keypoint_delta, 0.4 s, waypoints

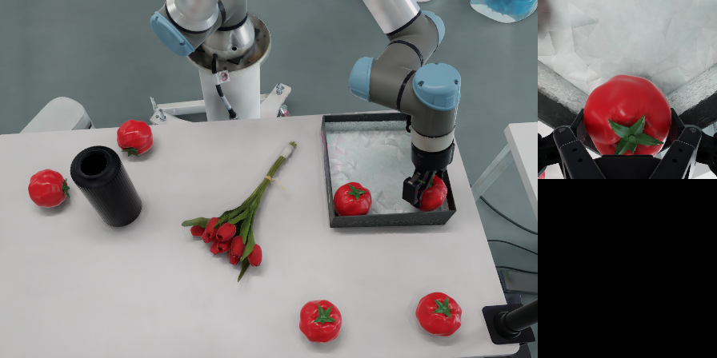R 345 911 461, 19 97 -18, 69 0 72, 79. Camera 973, 1 88 47, 100 -1 0

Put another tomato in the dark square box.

R502517498526500529471500472
